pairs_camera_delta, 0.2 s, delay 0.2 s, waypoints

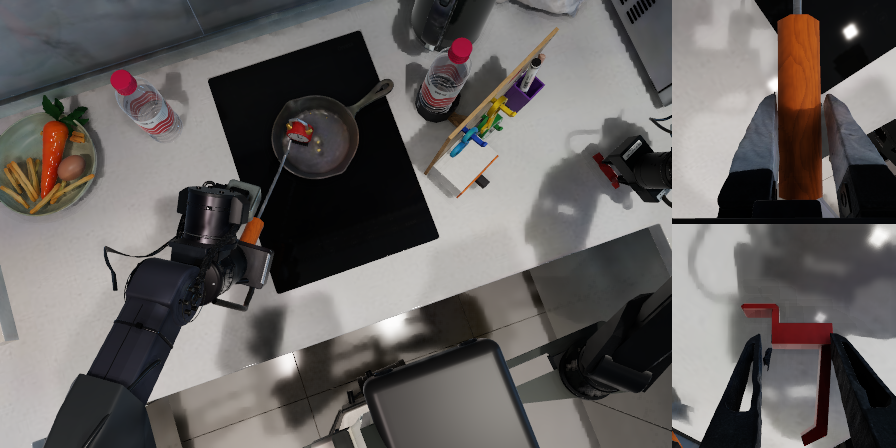R 490 -90 881, -15 -7 99, 68 72 15, 34. L -133 35 729, 8 -10 99, 96 28 -5, 22. Camera 906, 0 -16 -99

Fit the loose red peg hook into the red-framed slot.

R: position x=+10 y=+18 z=-4 rotation rx=-8.7 ry=-14.2 rz=+2.0 grip=-34 | L: position x=+0 y=+0 z=+0 rotation rx=+0.2 ry=+0.1 rz=-0.1 grip=-22
